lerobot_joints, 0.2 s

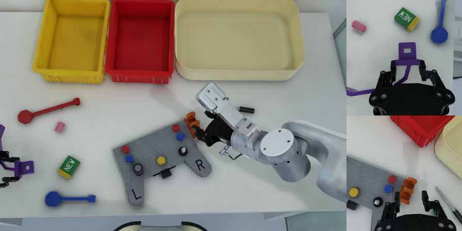R joints 89 59 -108 -118 84 30 -16, 442 -91 107, 51 46 -73, 75 -65 11, 40. L joints -88 86 114 -86 -45 -15 -64, 330 360 58, 13 -69 -71, -98 -19 0, 40. Camera 162 5 857, 37 -3 -93, 2 -100 3
{"right_j1.pos": 89.5, "right_j2.pos": 58.7, "right_j3.pos": -107.8, "right_j4.pos": -117.8, "right_j5.pos": 84.1, "right_j6.pos": 30.4, "right_j7.pos": -15.6, "right_grip.pos": 57, "left_j1.pos": -87.6, "left_j2.pos": 86.4, "left_j3.pos": 113.7, "left_j4.pos": -86.2, "left_j5.pos": -44.9, "left_j6.pos": -14.9, "left_j7.pos": -64.2, "left_grip.pos": 56}

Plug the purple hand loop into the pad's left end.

{"right_j1.pos": 82.9, "right_j2.pos": 59.9, "right_j3.pos": -106.9, "right_j4.pos": -124.0, "right_j5.pos": 90.7, "right_j6.pos": 20.7, "right_j7.pos": -33.0, "right_grip.pos": 55, "left_j1.pos": -87.6, "left_j2.pos": 86.4, "left_j3.pos": 113.7, "left_j4.pos": -86.2, "left_j5.pos": -44.9, "left_j6.pos": -14.9, "left_j7.pos": -64.2, "left_grip.pos": 0}
